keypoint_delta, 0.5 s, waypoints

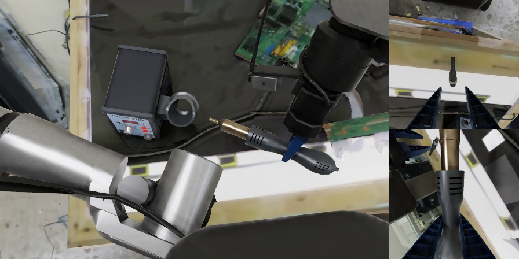R 168 583 154, -22 82 -52, 41 56 72, 26. L -33 672 82, -3 99 13, -96 0 -27, 39. Camera 720, 0 95 32, 100 0 0

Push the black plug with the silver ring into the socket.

R500500500511515519490485482 L502510497493499504503499503
